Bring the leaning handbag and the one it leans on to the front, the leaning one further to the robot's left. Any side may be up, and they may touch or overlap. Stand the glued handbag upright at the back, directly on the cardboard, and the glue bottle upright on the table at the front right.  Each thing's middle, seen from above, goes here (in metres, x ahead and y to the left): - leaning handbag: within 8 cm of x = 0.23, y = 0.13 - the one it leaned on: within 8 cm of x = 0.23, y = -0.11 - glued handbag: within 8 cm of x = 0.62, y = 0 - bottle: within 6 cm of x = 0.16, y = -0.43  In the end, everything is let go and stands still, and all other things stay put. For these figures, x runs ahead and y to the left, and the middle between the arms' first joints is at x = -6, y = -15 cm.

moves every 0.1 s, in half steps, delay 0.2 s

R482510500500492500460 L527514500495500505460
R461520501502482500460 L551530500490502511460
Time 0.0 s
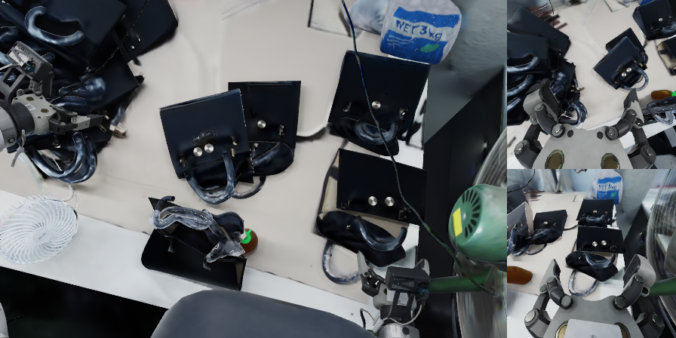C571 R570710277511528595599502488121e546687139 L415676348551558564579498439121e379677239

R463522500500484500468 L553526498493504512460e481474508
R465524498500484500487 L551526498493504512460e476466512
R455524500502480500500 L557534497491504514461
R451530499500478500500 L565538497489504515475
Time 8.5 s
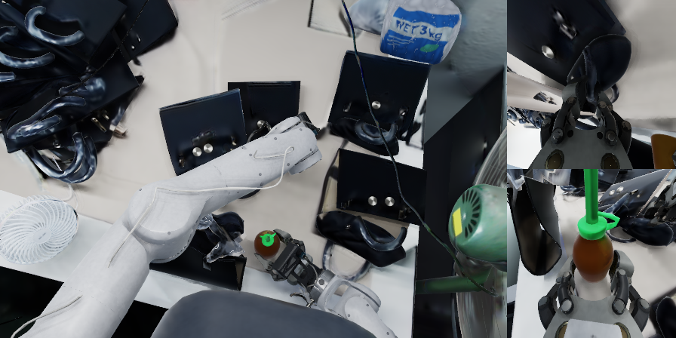C571 R505738285425525561563500577066e583697177 L508746342480594527553534422010e462657281

R537488465498520500490 L531502466500508500492
R539490464498520500490 L527504459
R551482463500526500490 L528504444498504500492
R545486463500522498490 L526504445496506499492
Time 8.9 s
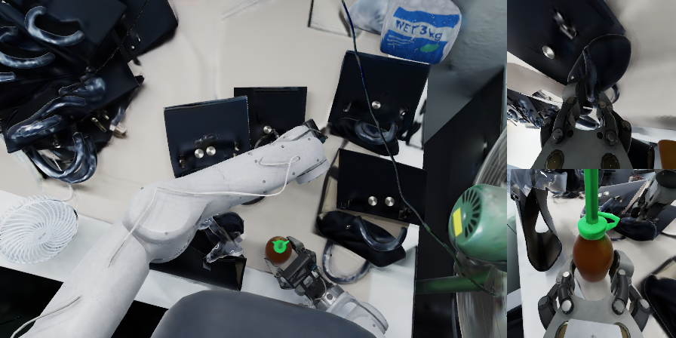C571 R513735281435524572574500567066e586692168 L512746337480594529551535421009e462657281

R542490461498522500490 L516504447498506499492
R552486459498526500490 L509506442
R551490455498524500490 L508506439498506500492
R551494455498522500490 L505504441498508500492
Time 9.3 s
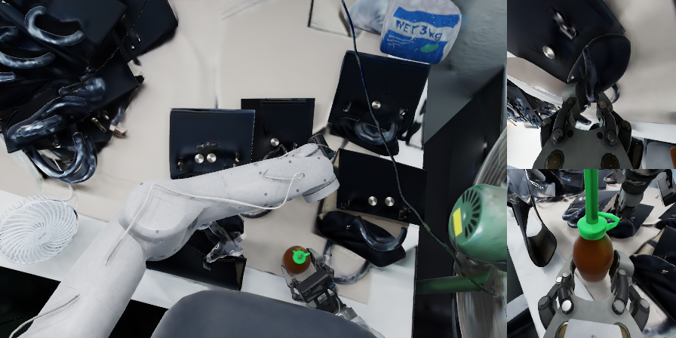C571 R524731275450524583586500551065e588685157 L516746327482594529550534420009e460657282

R555498454498522500490 L503504442498508500492e488484511
R557498452498522499490e499454453 L503504442498508500492e494480510
R537502465498514499490e494470466 L502502463498508500492
R537504467498514500490 L501502469498506500492
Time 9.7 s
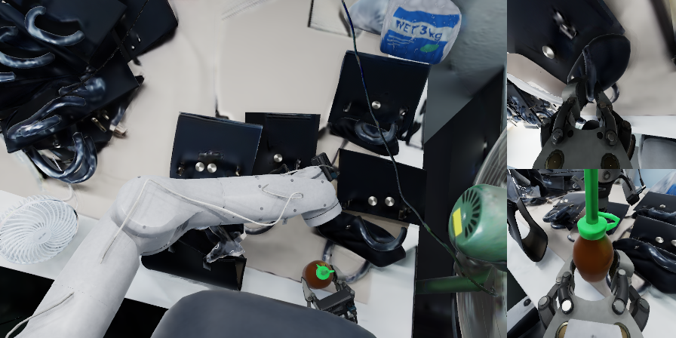C571 R535729267466524591594500535065e590677148 L517746316482594529546534418009e457656284

R551504463500518500490 L498504466500506500492
R557508454498518500490 L500504457498508500492
R537508467498512500490 L499504469498506500492e503482505
R539510466498510499490 L499506478e507480504
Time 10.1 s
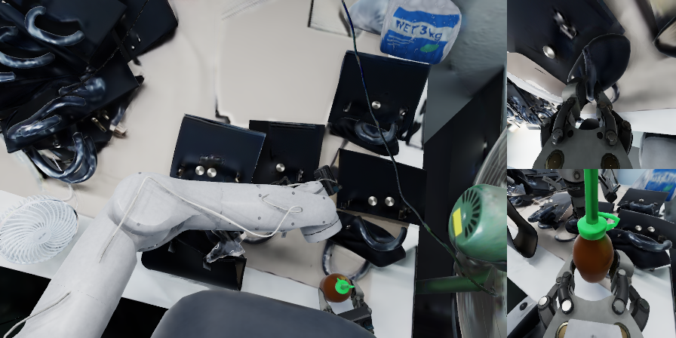C571 R545729260477524594597500524065e590670142 L518746309484594530543534416009e456654285

R553512461500514498490 L499506478499504502492
R559518453498516499490 L502506473498506500492
R539514466498512500490 L503506477
R534526470498510499490 L501504485498502500530
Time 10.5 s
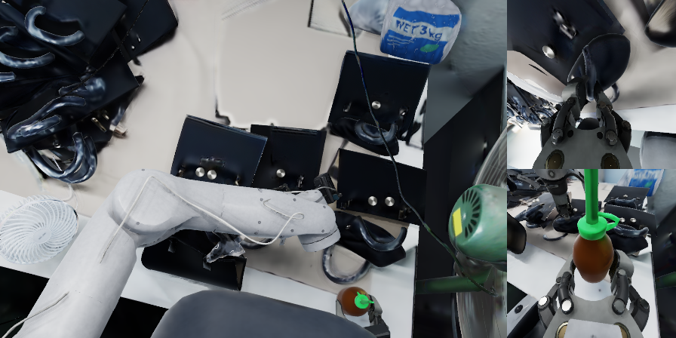C571 R555730253486524596599500514065e590664138 L517746306484594531541535416009e456652286

R542538468500510500490 L498504492498500500531e509484502
R549548462498512500490 L499502494498500500523e509482502
R533532474498508499490 L500502498500502500506
R517542484 L501504494
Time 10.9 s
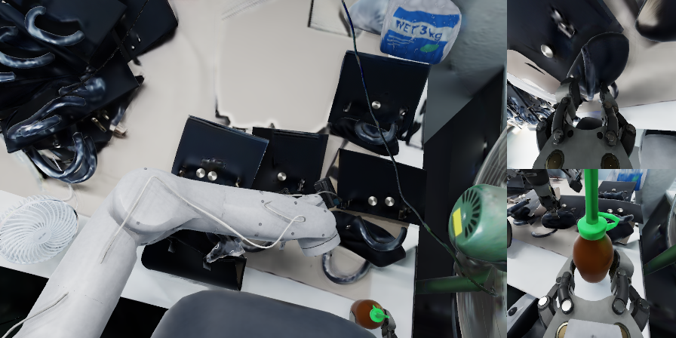C571 R564735246494524597600500506065e588662136 L517746304485594530540534415034e457651286

R513558487e469538501 L500504492
R508556490e469538501 L499482494
R505538497 L499458494e500460510
R499516502500502502536 L494438501498496499500e490444517
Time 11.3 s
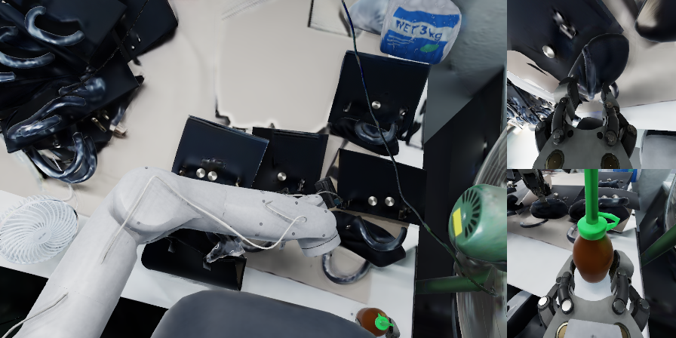C571 R568745242496525597600500504065e584666135 L517746304485594530540534415037e457649287

R499504502500502500536 L490430509497494497500
R496500501500500500530 L492454508
R496502499500500500511 L489462507497490495508
R496500499 L478460503492482492508
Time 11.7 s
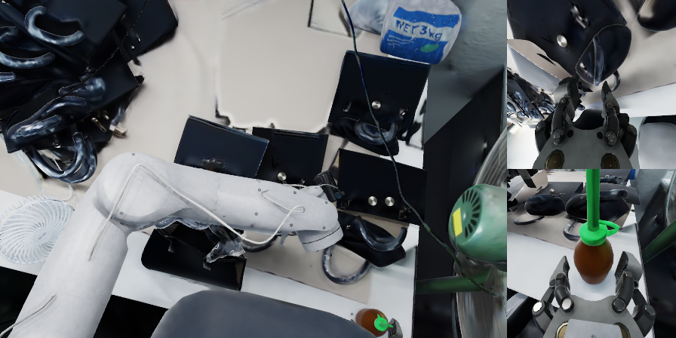C571 R568748243497524597600500503094e582669135 L516734304485595528543532415037e454640289

R496470499504500501500 L476462510491482490506
R494440499510500500500 L477474507491484490500e460472511
R495442497510500500500 L481484505494486491500e471474507
R495442495510502500500 L482486510496488493500
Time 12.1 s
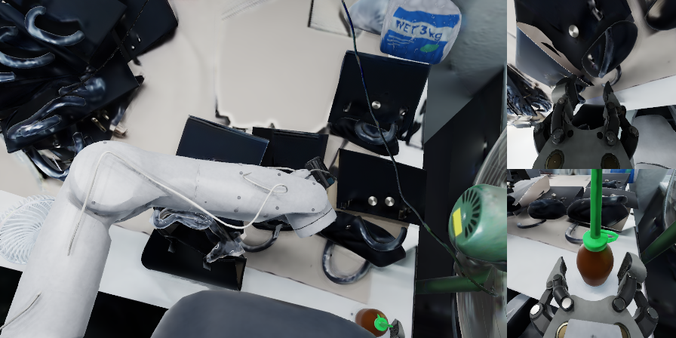C571 R568743243498522598600500502100e582667135 L512727305488597522554525419045e447637292

R495434497512502499500 L481488506494488493500
R491430498513502501500 L483486506494488491500
R495454497508500500500 L490490502497492495500
R495454495508500500500 L488490503497490495500
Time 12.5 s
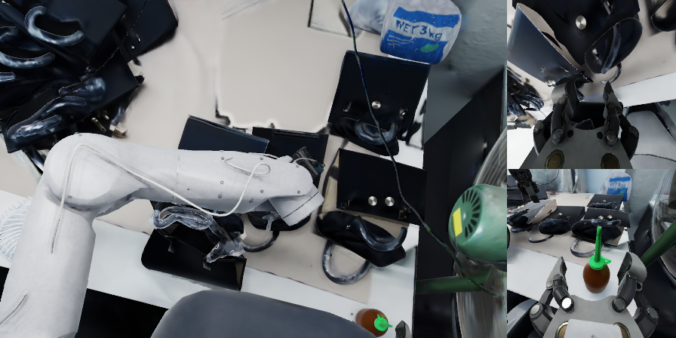C571 R567730243499512599600500501100e583661132 L508724307491598517562519424046e440634293

R495438497512502499500 L486488501496488491500
R493428497512502499500 L483486506496488491500e466488502
R495454497508500500500 L488492501495492495500e480486501
R484458510506498501500 L487490507497492495500
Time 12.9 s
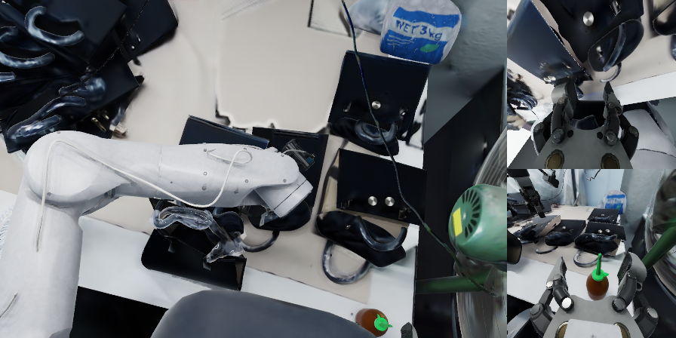C571 R566718243500504600600500500100e583656130 L505722308495599514569514429046e434633294

R473450525506498501500 L483490508496488491500
R468440532510498500500e488502494 L481488508496486491500
R479464517e488504494 L488494503497492495500
R476488528500498500490 L490494502498492492500
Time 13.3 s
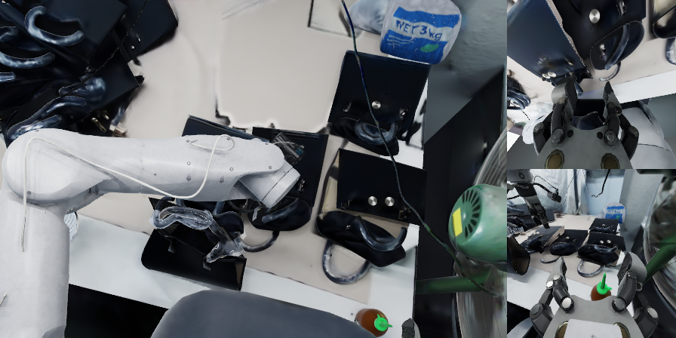C571 R562707246499498600600500501100e583654129 L502720309499599511574508434046e428632294

R461498546496496499490 L487492505498488490500
R454490558500494500494 L481490508496486491500
R468492540 L489494505497492495500
R468494538498496500500 L489496505497492495500
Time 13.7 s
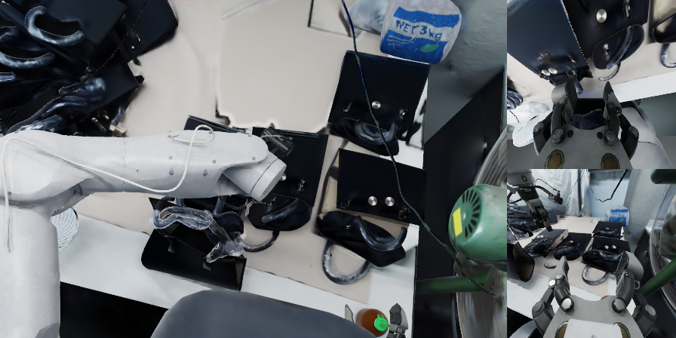C571 R556705253497499600600499503092e582658130 L499718311503599510579503439046e422632293

R456498547494492501500 L487494505498490490500
R449492555498492500500 L482492510497486488500
R466492539500494500500 L487496505496492493500
R465490537498492500500 L487496507499492494500
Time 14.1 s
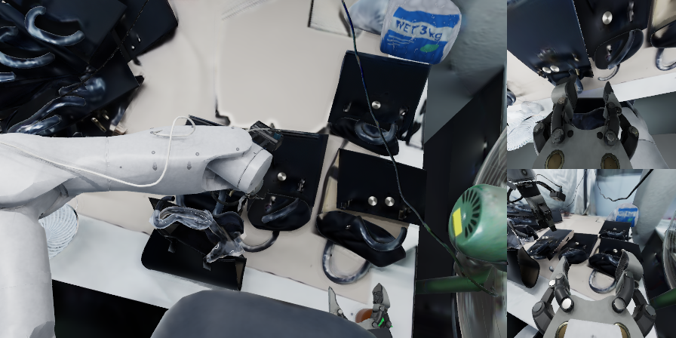C571 R548704262493502600600499507091e582667134 L497717312508599509584498445046e417633292

R450494542494488499500 L485494508498488492500
R441488549494486499500 L482494510498486490500
R461488534498490500500 L489498507498492492500
R460484530498488499500 L489498507498492492500e478494493
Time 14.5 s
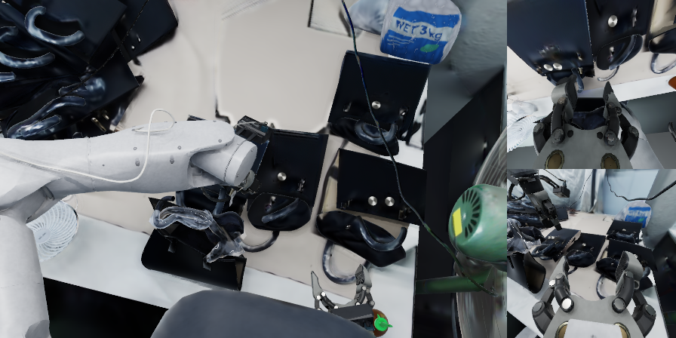C571 R539704270486506599599499514091e581675140 L494715314513599509587493452046e411634291

R444490534491482498500 L486496509498490490500e473494490
R437480539491480498500 L477496518500488490500
R459484526496488499500 L486498509499492494500
R457478520496484499500e492528528 L485498508498490492500
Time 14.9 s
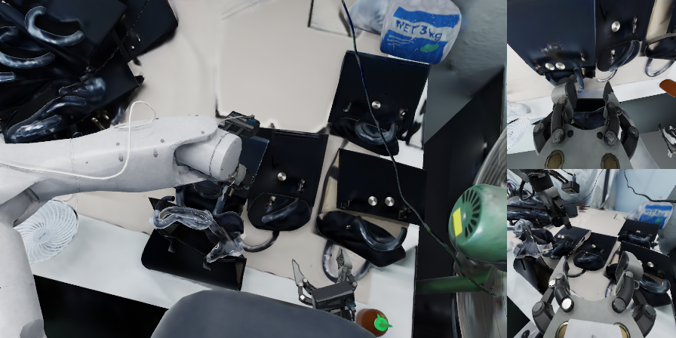C571 R529702277475512596597500525091e581683146 L491715317518598509590487458046e405634289

R439484520489476496500 L482496512499486488500
R446476523493478496500 L479496515500486490500
R445472519493476496500 L481496515500486490500
R436472517490472494500 L479494517501484487500
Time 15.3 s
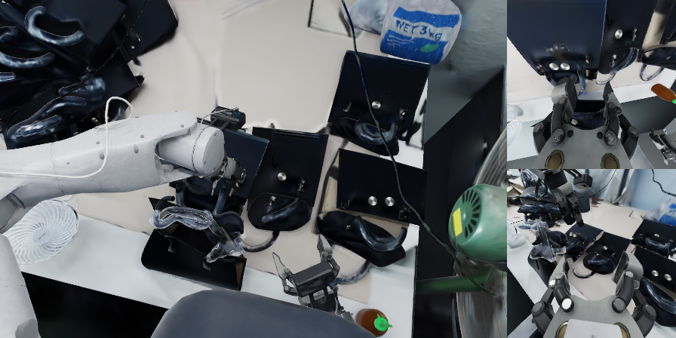C571 R518699281463519591592500538091e580689154 L487714319524597510592481466046e399636286

R452474513495480495500 L480498513500488490500
R452472515495480495500 L480498513500488490500
R437476513490472492500 L477496518501484487500
R452474515495478495500 L478496513502486489500
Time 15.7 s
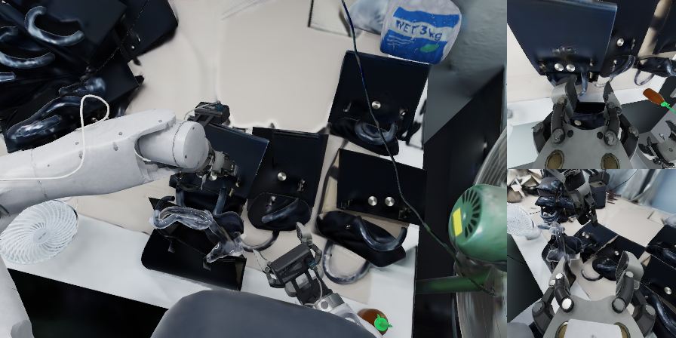C571 R507696283449527582585500553091e579695166 L483713323530595513593474474046e393638283

R451474518495478495500 L491500504499494496500
R438478514491474490500 L501500498e500488502
R452472515496480493500 Le503486503
R452472515497480495500
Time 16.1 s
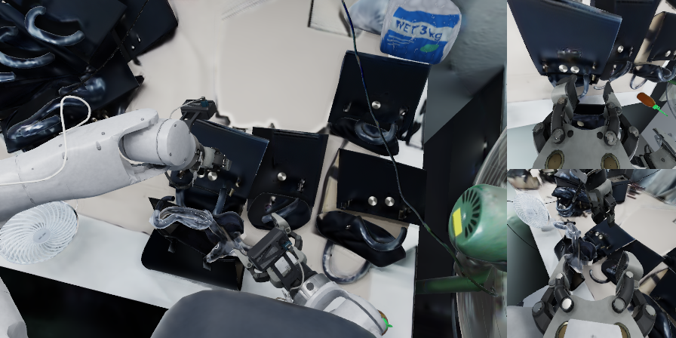C571 R496692285437536569574500568091e577700181 L480712325533593516593470481046e389639280

R447480512494476491500
R450478514496478493500
R472484511499488496500e475502545
R477488507499490496500e478500536
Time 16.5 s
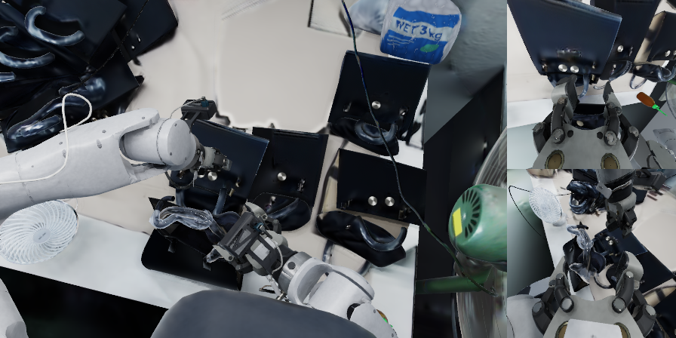C571 R486688287429542556562500579091e572702198 L480712325533593516594470481046e390637280

R475492506497490495500
R475490508497490495500
R479492505499490496500
R482492504500492498500 Le500486502
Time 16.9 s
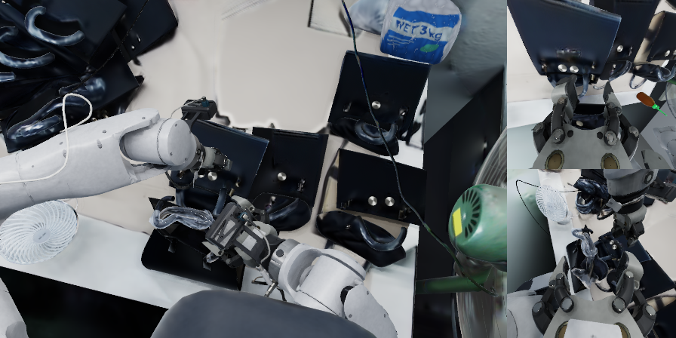C571 R481686288426546550556500583091e568702206 L481712325533593516593470481046e390637280

R484496502497494497500 Le500484502
R484496504499494496500e507488531
R484496504500494498500e512484532
R491498504499494496500
